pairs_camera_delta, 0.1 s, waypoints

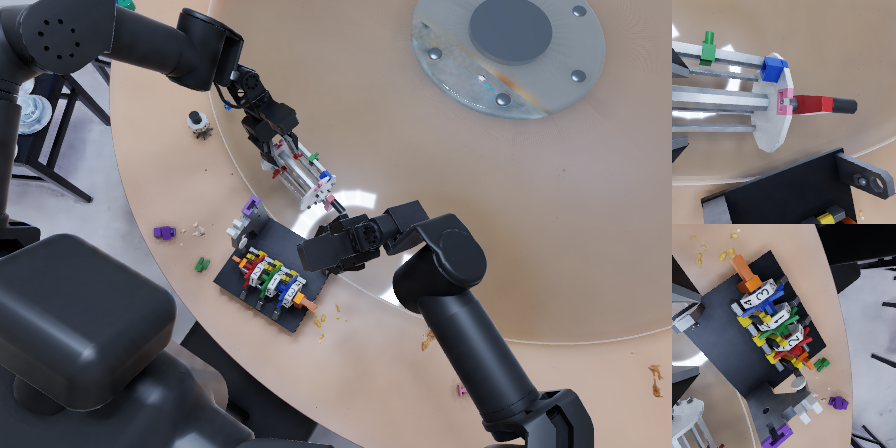R -16 50 774, -49 22 84, -32 -95 6, 49. L -118 -157 938, 31 58 75, -71 66 -22, 44. Camera 1010, 0 -30 -95

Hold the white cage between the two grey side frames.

R: position x=+46 y=-10 z=+2 rotation rx=-1.9 ry=-3.6 rz=+10.6 grip=+1 | L: position x=+14 y=+6 z=+18 rotation rx=+1.0 ry=+0.2 rz=+1.5 grip=-1
